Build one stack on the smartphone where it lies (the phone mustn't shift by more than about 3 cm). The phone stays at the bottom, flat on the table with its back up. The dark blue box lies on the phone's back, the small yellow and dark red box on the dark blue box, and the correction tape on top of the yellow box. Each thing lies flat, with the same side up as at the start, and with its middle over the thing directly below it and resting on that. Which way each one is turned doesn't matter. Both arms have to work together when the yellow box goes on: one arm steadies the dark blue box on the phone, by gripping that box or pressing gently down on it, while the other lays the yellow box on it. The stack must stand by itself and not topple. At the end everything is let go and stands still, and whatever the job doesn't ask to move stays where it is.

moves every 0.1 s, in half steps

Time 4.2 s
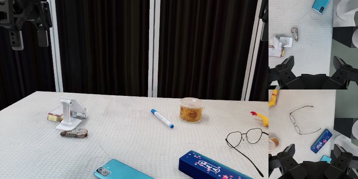C518 R568510350501600499489499401085e553427232 L442514364499600496487496401085e429425249

R490518501499506494500 L498512516504492502500
R478536501500512486500 L496524533509482505500
R456574501497524474500 L490548566507464511500
R439608499493534463500 L483572591502450518500
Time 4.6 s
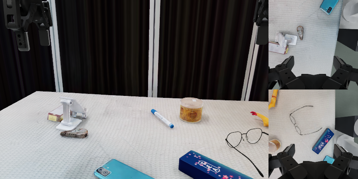C518 R564514350507600499482501402085e551426234 L442515369498600502498502400085e431424253

R425642497486544451500 L476594620495438523500
R419662498479548446500 L475608644489430525500
R418670502475552447500 L477612662483424526500
R415674510470552449500 L479614674481422524500
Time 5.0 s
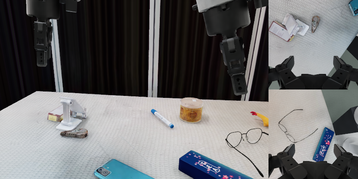C518 R552534347533594488459504409085e546422249 L438527385486599498534503406085e436419277

R417664516469550457500 L481616680481422522500
R416656524466548466500 L481616680480422520500
R428636525467544474500 L480616668476422519500
R440622523467542480500 L479616658474420519500
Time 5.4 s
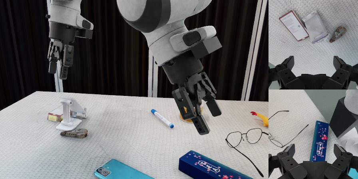C518 R541554347547583469440504420085e549421286 L436543409481597483569501427085e435425314

R456598519474534483500 L478614638474426517500
R469576514478526487500 L478614621476430517500
R483546510487516490500 L485608596478440515500
R493520507493506491500 L495598575481448510500
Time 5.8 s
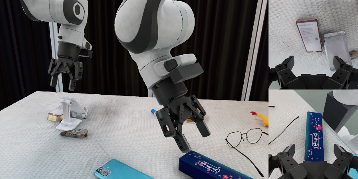C518 R536566349544577454430498429085e555429310 L432559425483593467589501455085e433441340

R497504506497502492500 L504580554483458506500
R500496504501498492500 L509562537486466504500
R500496502501498492500 L509536523490478501500
R502498500501498492500 L510516513492486501500
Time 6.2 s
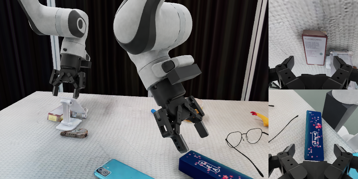C518 R535566349544577454430498429085e555430312 L432568430486591461595501468085e433453350

R504498500499498492500 L511504505494492501500
R506498501499500492500 L510498501496494500500
R506498501499500492500 L510500499496496498500
R506500501501500494500 L510502497494496499500
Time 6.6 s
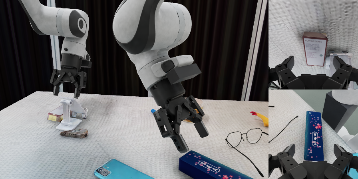C518 R535566349545576453430498429085e555430312 L432568432487591461595501470085e433454351

R504500502501498494500 L507504495494496499500
R504500502501498494500 L507504495494496499500
R504500502501498494500 L507506495496496498500
R504500502501498494500 L507506495496496498500
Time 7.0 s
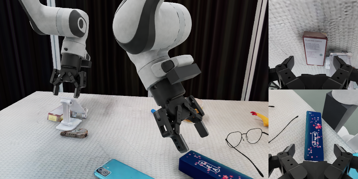C518 R535566349545576453430498429085e555430312 L432568432487591460595501470085e433454351

R504500502501498494500 L507506495496496498500
R504500500 L507506495496496498500
L507506495496496498500
L507506495
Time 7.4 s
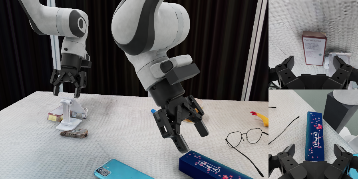C518 R536566349547576455430500428085e555430312 L433568431488591459596500471085e434454351

L506506499
L504504502
L502502502
L500502502
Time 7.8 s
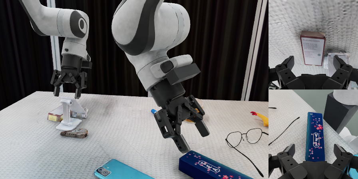C518 R536566349547575454430500428085e555430312 L433569431488590459596500471085e434455351

hold
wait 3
R496520500 L501518506
R496540498 L501534510
R494558499 L501548510
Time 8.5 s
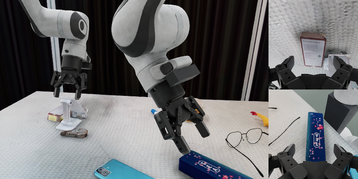C518 R536567349549575455431501428085e555431313 L433571431488590458596500471085e434456352

R492572499 L501556510
R490568499 L501552510
R490558501 L501544512
R490542503 L501532512
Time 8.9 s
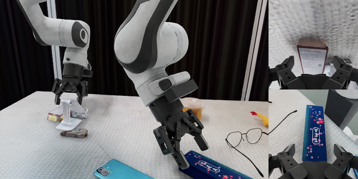C518 R536576348549574454431501428085e555436320 L433578431488589456596499472085e434461355

R493530505 L501522512
R493518507 L499512512
R493510507 L499506512
R493506505 L499502510
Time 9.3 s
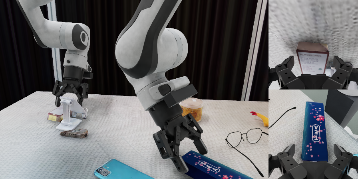C518 R536578349548574453430500428085e555437322 L433580431488589456596499472085e434462356

R493506505 L499502510
R494506503 L501504508
R494506503 L501504508
R494506503 L501504508
R494506503 L501504508
R494506503 L501504508
R496506502 L501504508
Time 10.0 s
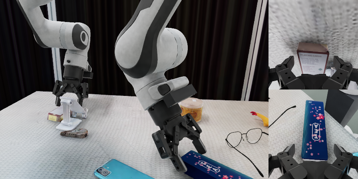C518 R535578349548575454430500428085e555437322 L433579432488590457596499472085e434462356

R498504500 L501504506
hold
hold
hold
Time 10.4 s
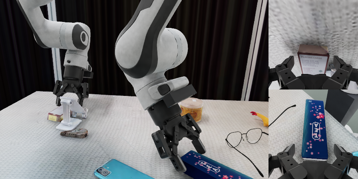C518 R535579350547575454430500428085e555437322 L433580433488590458596500472085e434462356

L500500496
L500500496
L500500496
L500500496
L500500496
L500500496
L500500496
R502500498500502500460 L500498496500500500460
R502500498500502500460 L500498498500500500460
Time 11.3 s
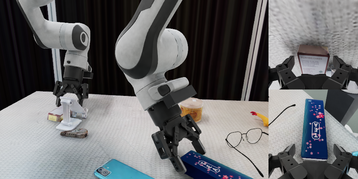C518 R535579349547575454430500428076e555437322 L433580432488590458596500472076e434462356

R502500500500502500460 L500496498500500500460
R500500498500502500460 L500496498500500500460
R500498498500500500460 L500496498500500500460
R500500498498500500460 L500496498500500500460
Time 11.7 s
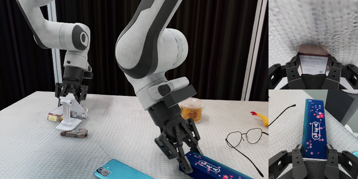C518 R535579350547575454430500428044e555437322 L433580432488590458596500472058e434462356

R500500498498500500460 L500496498500500500460
R500500498498500500460 L500496498
L500496498
L500496498
L500496498
L500496498
L500496498
L500496498
L500496498
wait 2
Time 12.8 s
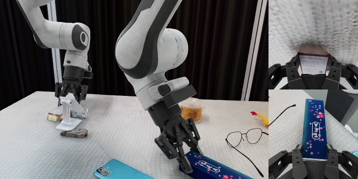C518 R535579350547575454430500428044e555437322 L433580432488590458596500472058e434462355

hold
R500490498 L500490500
R500482498 L500482500
R500460498 L500462500
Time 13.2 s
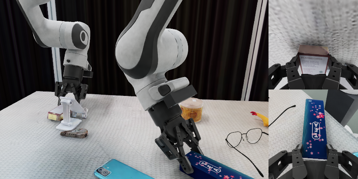C518 R536579349548575454430500428044e555437322 L433579433488590459596500472058e434461355

R498440500 L500446498
R496424502 L500436496
R499410508 L499432492
R501414508 L499444492
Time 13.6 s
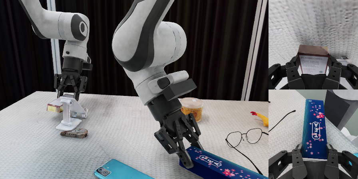C518 R535573349548574452430498429044e554435319 L433570433488591460596500472058e434457353

R503424508506500501490 L501458490
R504444503 L501476490
R504460500 L501492490494502501490
R505472495 L501498492494502501490
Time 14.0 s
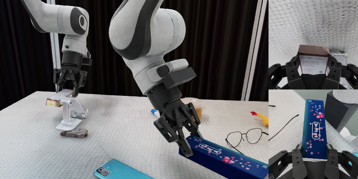C518 R535568350548574453430500428044e554432315 L433566433488591460596501472058e435454351

R505476493 L499500494494502501490
R505476493 L499500494
R505476493 L498500496
R505476493 L498500496
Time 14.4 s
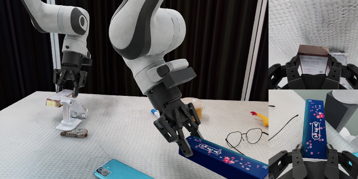C518 R535568350547574453430499429044e554432315 L433566433488591460596501472058e435454351

R505478495
R506480497
R504486498
R502492498
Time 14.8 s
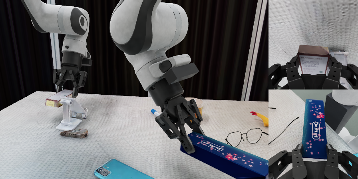C518 R535565349547575454430500429044e554430312 L433566432488590459596500472058e435454351

hold
L501500506
L499502506
L499502508
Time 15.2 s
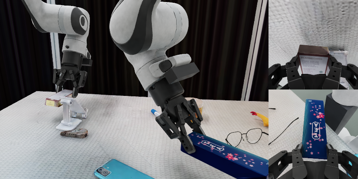C518 R535565349547575454430500429044e554430312 L433566431487590458596500472058e435454351

L499502506
L499504506
L499504506
L499504506
L499504506
L499504506
R493502507500514500490 L499504506
R483502512500528500490 L499504506
R475504523500548500490 L500502504
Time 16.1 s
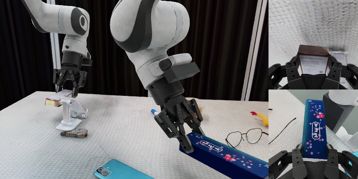C518 R534565348545575451427499431044e554430311 L433566432487590458596500472058e435455351

R468504536502562498490
R461508543500574496490
R453514546498580496490
R449522544494584497490 L496478502
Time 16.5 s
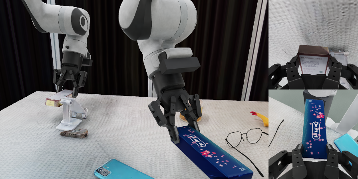C518 R530563352526577442409499458044e556431313 L433566432487590458596500472058e435455352

R447528543492586497490 L494456503
R446530539491586495490 L490414503
R446530537493586495490 L488378499502498500490
R447530529494584497490e503518524 L501364476502488500490
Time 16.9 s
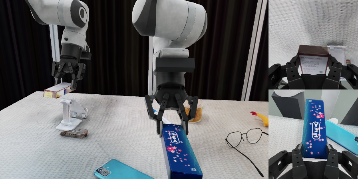C518 R522563356498576435400498500044e559433316 L432559433487589457596500471058e435454351

R448530520496582497490e495508511 L514366452502480498490
R456530505495576495490 L542396410502464500490
R463528490495570491490 L562430376502450502490
R470522471495570491490 L581468339500440502490
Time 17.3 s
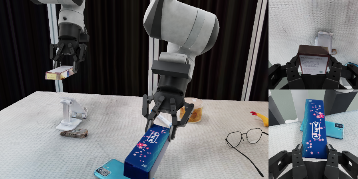C518 R513566359468574441410495543044e560433316 L439540425496590456599498488058e435442341

R477516460497574490490 L593492316500434504490
R490510453497580490490e473456429 L595510305502432504490
R504508447497582488490e472452415 L595520301505430505490
R513506442497582488490 L591528302505430505490
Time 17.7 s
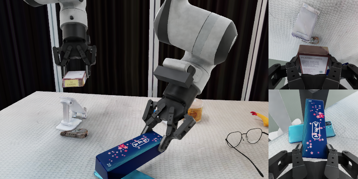C518 R510568354446573458435496576044e558428308 L455541402511588455598498521058e437430325

R515504440497578488490 L589536302505428507490
R515504438497576490490 L587544306505430507490
R515504440497574490490 L586552308505430507490
R513508444497566492490 L584558313505430507490
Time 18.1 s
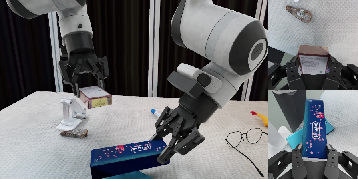C518 R512569346435574482472499596044e556423297 L471547378526588460585498552058e438422307

R512512446497560494490 L579560315505430509490
R507522457497548494490 L568558329505436509490
R502530468498538496490 L557554340505440511490
R498536480498520496490 L540548366507448511490
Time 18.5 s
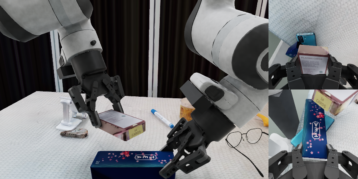C518 R514572340434575500499499600044e554421290 L486556355537587469566499575058e439419293

R491538491498508498490 L527544388507456511490
R488536497 L503542425507470511490
R484536500 L486542453505480511490
R482532500494498501490 L475532477505486509490
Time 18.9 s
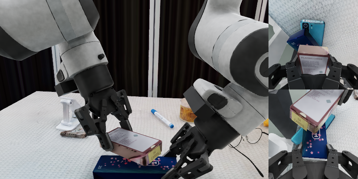C518 R515575339434575503502497600044e554421291 L492561345539588474556500583058e440418287

R482528502494498501490 L475522489505488507490
R481522506494498501490 L475518491505492507490
R481520510 L476518489503494508490
R481518510 L476518487503494508490
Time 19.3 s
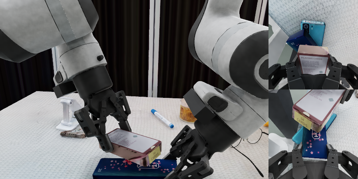C518 R515575338434575503502498600044e554421293 L491561345540588475554499584058e440418287

R481518510 L476518487503494508490
R481520508 L476518487503494508490
R481520508 L476518487503494508490
R481520508 L476518487503494508490
R481520508 L478514488503496508490
R481520508 L485508490503498506490
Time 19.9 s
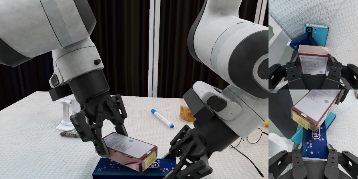C518 R515575339434575503501498600044e554422293 L489563343538590477553500585058e440418287

R483520506 L494502497
R488518501494500501490 L498496500
R496514497 L498496502
R502508496 L498496502
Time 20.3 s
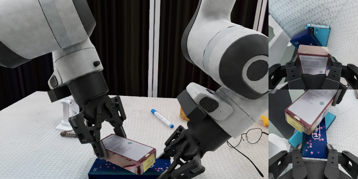C518 R512577340434575501500498600044e554423297 L489564343537590477553500585058e440418287

R503508492 L498496502
R505508491 L498496500
R505508491 L500496500
R505508491 L500496500
R505508491 L498496500
R505508491 L498494500
R505508491 L498494500
R505508491 L498494500
R505508491 L498494500
R505508491 L496510502
R505508491 L497524504
R505508491 L496532502
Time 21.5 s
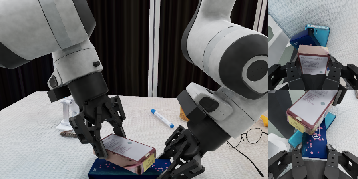C518 R512577340434575501500498600044e554423297 L488564344537590478551499586058e440418287

R505508491 L498540500
R505508491 L498540500
R505508491 L500538502
R505508491 L502528502
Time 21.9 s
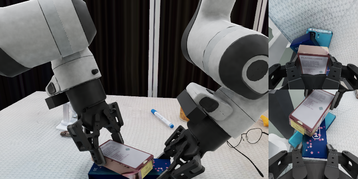C518 R512577340434575501500498600044e554423297 L487568343537591479550500586058e442419291

R505508491 L507518505
R505508491 L509512507
R505508491 L511508509
R505508491 L511508509
R505508491 L511508509
R505508491 L511508507
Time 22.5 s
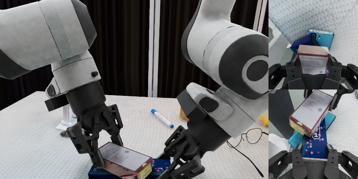C518 R512577340434575501501499600044e554423297 L487569343537591478551500586058e442419292

R505508491 L509508507
R505508491 L509510507
R505508491 L507510505
R505508491 L507508505
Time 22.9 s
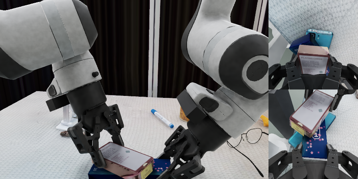C518 R512577340434575501501499600044e554423297 L487569343537590478551500586058e442419293

R505508491 L507508505
R505508491 L507508505
R505508491 L507508505
R505508491 L507508505
R505508491 L507508505
R505508491 L507508505
R505508491 L504506503
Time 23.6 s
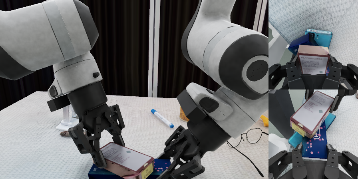C518 R512577340434575501501499600044e554423297 L488570343537590478552500585058e443419293

R505508491 L502506502
R505508491 L500502502
R505508491
R505508491
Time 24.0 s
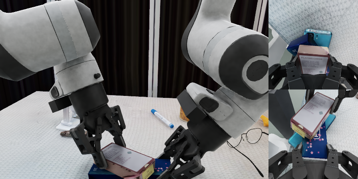C518 R512577340434575502501499600044e554423297 L488570344537590478552500585058e443419295

R505508491
R505508491 L500500500500500500527
R505508491 L500500500500500500527
R505508491 L500500500500500500527
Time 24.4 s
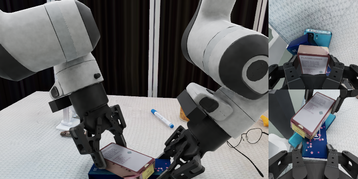C518 R512577340434575502501499600044e554423297 L488570344537590478552500585071e443419295

R503508492 L498500500500500500520
R503508492 L498500500500500500508
R505508491
R505508491
R505508491
R503508492
R503508492
R505508491
R505508491
R503508492
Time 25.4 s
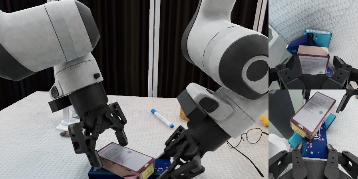C518 R512577340434575502501499600044e554423297 L488570344537590478552500585085e443419294

R505508491
R505508491 L500478498
R503508492 L500458500
R503508492496502498540 L495436507500498502500
R505508491496502498540 L487418512501494506500
R505508491496502498540 L466430534508486513500
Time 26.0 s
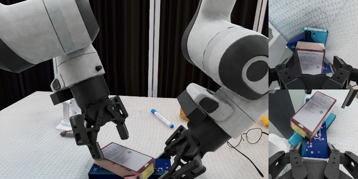C518 R513577340434575501501499600057e554423297 L489565346536591479552500586085e441419291

R503506492498500500534 L446450555513480521500
R516482496498500500522 L424474572514476531500
R530462500500500500510 L411494583514472537500
R548438500 L421500578512474535500
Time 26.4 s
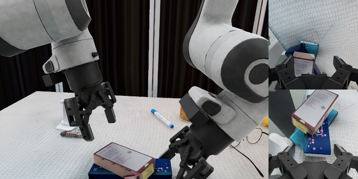C518 R515578339435576500501501600085e555423298 L479561357526596489542499591085e440418286

R560414499 L434502572510476531500
R558410493 L442508569508476531483
R552414484 L442514573508476531483
R537434475 L434526588509472537484
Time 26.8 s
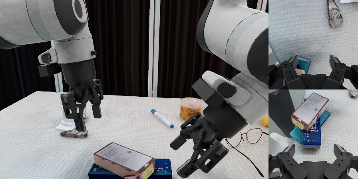C518 R521570342434575501501500600085e555420289 L470562368511599497532499595069e440419291

R523454471 L424536602509468541500
R515468470 L428544601507468539500
R511476473 L437548596506468536500
R511480475 L453546576503474528500
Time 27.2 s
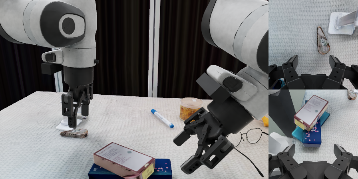C518 R522568342434575502502499600085e555419284 L459567381491600502519499598068e439421304

R509478475 L463540561503478522500
R509478477 L472524538500486516500
R509478477 L479508523499490512500
R509478477 L487494510501494510500
